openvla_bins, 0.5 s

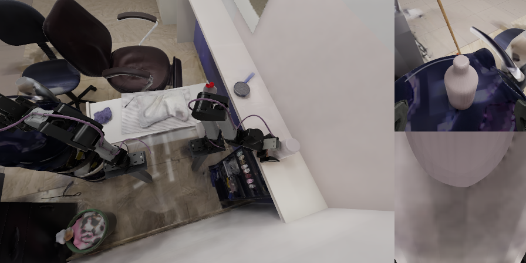R 399 101 784, 94 32 11, -25 88 -41, 88. L -793 -79 669, -88 -13 45, 33 -85 40, 89. Camera 899, 12 -39 -91

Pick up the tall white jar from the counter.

129 128 127 128 128 128 254 128 128 128 128 128 128 255
